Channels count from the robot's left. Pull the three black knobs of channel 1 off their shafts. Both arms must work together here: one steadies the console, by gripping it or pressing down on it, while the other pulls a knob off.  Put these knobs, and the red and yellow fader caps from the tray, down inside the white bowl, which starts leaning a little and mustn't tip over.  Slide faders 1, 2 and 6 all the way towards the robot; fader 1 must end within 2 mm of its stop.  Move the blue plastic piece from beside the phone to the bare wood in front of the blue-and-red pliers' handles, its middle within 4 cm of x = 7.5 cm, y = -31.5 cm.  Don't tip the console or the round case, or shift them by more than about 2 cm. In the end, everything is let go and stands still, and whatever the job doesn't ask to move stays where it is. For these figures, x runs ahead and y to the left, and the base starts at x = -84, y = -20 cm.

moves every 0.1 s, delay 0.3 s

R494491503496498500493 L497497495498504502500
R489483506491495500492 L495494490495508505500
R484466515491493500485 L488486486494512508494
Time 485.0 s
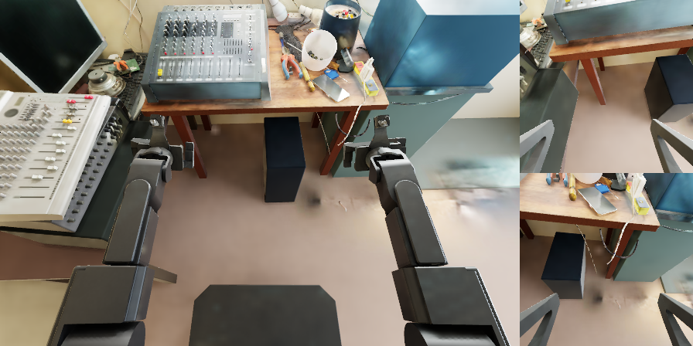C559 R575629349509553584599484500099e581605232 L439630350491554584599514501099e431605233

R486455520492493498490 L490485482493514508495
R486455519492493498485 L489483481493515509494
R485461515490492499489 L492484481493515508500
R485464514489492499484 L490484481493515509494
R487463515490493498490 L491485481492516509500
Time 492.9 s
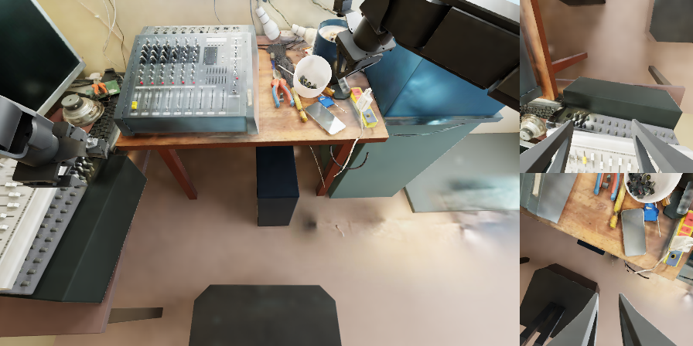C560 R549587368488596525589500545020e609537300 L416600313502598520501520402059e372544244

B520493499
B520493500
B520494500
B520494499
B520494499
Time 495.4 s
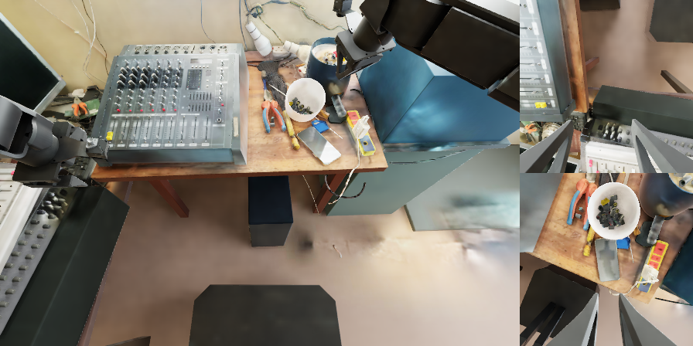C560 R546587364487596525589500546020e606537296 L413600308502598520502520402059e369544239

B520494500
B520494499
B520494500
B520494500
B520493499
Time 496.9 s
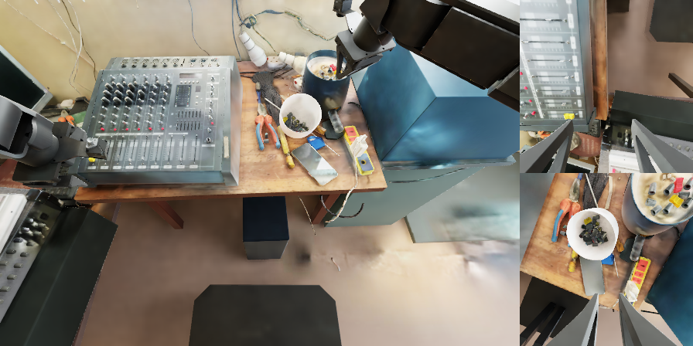C560 R545588359488596525589500545020e606538291 L412601304502598520502520402059e368545235

B520494500
B520494499
B520494500
B520494500
B520493499
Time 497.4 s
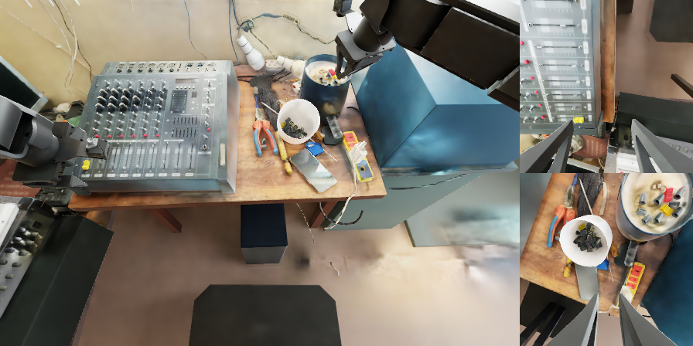C559 R550582366488596525589500545020e610533298 L417596311502598520501520402059e373540243

B520493499
B520493500
B520493500
B520494500
B520494500
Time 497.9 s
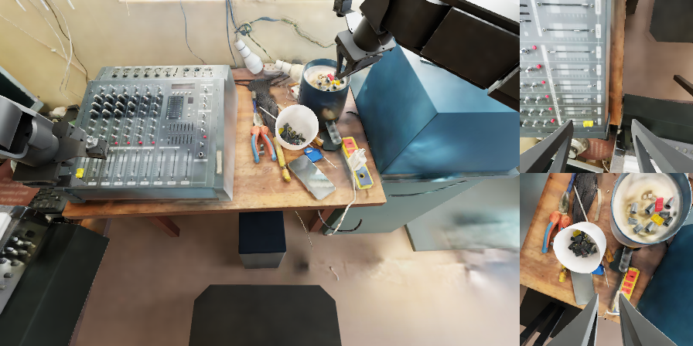C560 R546588365488596525590500545020e606539296 L412602311503598520501520402059e368546243

B520494499
B520493499
B520493500
B520493500
B520493500
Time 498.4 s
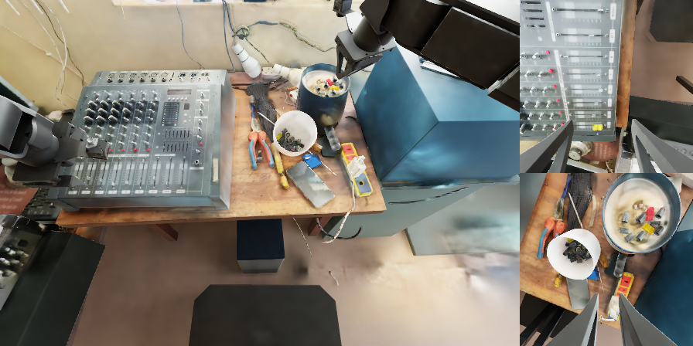C560 R546587365487596525589500546020e606537297 L413600308502598520502520402059e370545239

B520494500
B520494499
B520494499
B520494500
B520493500
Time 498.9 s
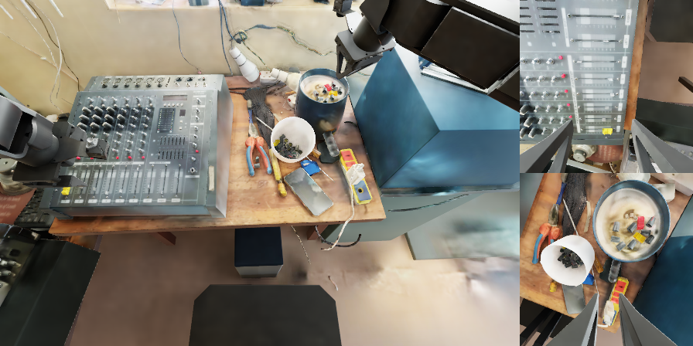C559 R548584366487596525589500546020e609535298 L416598309502598520503520402059e373542240

B515495499
B510496500
B506497500
hold
hold
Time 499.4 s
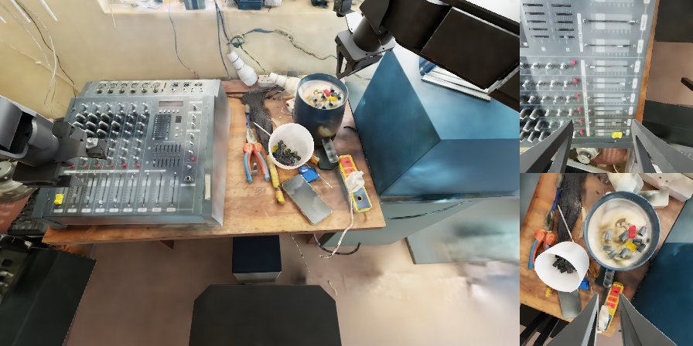C560 R550589363488596525589500545020e610539294 L417602308502598520501520402059e373547239

hold
hold
L506512507500500501473
L511524515500500501473
L516529519500500500486
L516529518499499498476
